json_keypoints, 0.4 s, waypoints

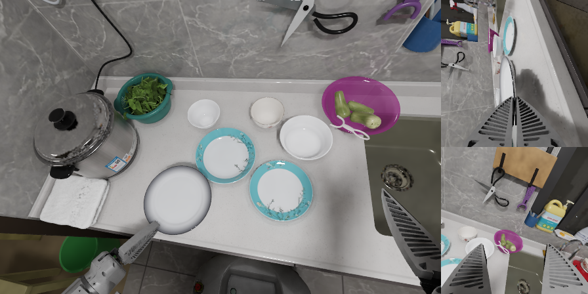R 455 -242 369, 92 -8 -37, 6 -93 35, 118. L 357 281 94, 83 -42 -37, -33 16 -93, 4. Camera 357 1 694, 39 20 -90, 16 -98 -15
{"right": {"points": [343.9, -232.4, 413.5, 450.4, -177.2, 344.3, 459.3, -306.2, 393.2]}, "left": {"points": [257.9, 331.2, 138.6, 353.2, 282.4, 83.2, 361.3, 278.6, 105.6]}}

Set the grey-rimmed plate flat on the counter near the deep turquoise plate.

{"left": {"points": [257.2, 357.5, 94.6, 353.5, 309.4, 40.7, 360.3, 306.3, 59.2]}}
